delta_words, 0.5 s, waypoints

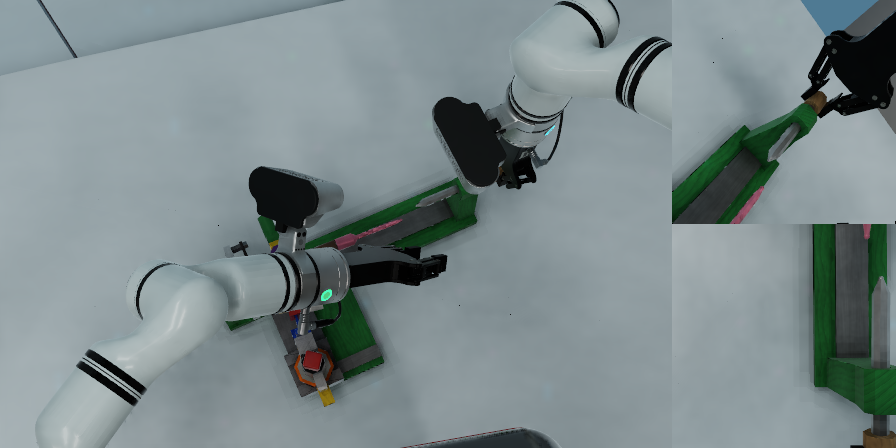R 202 967 343, 1 100 -3, -39 3 92, 19. L 97 913 217, 73 64 25, 68 -62 -40, 32. Camera 1063, 0 96 27, 100 0 0

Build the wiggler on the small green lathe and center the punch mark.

R left 14 down 1 near 6 tipaway 0 close 19 L right 0 tipaway 0 open 1
